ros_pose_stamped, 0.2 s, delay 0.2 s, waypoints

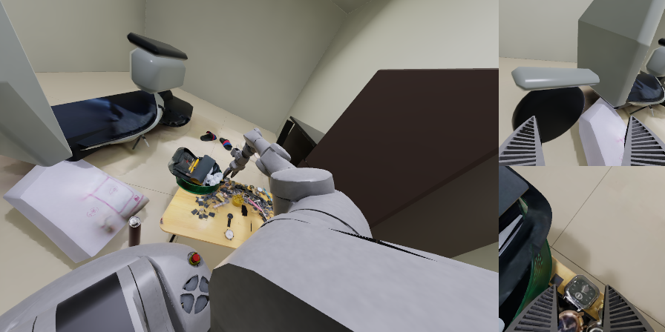R 469 -670 34, 19 -3 -98, -18 -98 0, 61. L 347 259 234, 94 -3 -34, 9 -94 32, 119. Base. Head -52 45. Camera 38 -29 653, 39 -77 -51, -66 -62 43
right_pose: {position: {x: 0.4685, y: -0.6698, z: 0.0341}, orientation: {x: 0.991, y: -0.088, z: 0.098, w: 0.006}}
right_gripper: {position: 0.0615}
left_pose: {position: {x: 0.3468, y: 0.2592, z: 0.2337}, orientation: {x: 0.810, y: 0.129, z: 0.563, w: 0.105}}
left_gripper: {position: 0.1193}
base: {forward: 0.0000, left: 0.0000, turn_left: 0.000}
head: {pan: -0.903, tilt: 0.793}

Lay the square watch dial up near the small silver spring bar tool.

right_pose: {position: {x: 0.4674, y: -0.6694, z: 0.0245}, orientation: {x: 0.991, y: -0.088, z: 0.098, w: 0.006}}
right_gripper: {position: 0.0625}
left_pose: {position: {x: 0.3468, y: 0.2593, z: 0.2336}, orientation: {x: 0.810, y: 0.129, z: 0.563, w: 0.105}}
base: {forward: -0.0008, left: 0.0004, turn_left: -0.001}
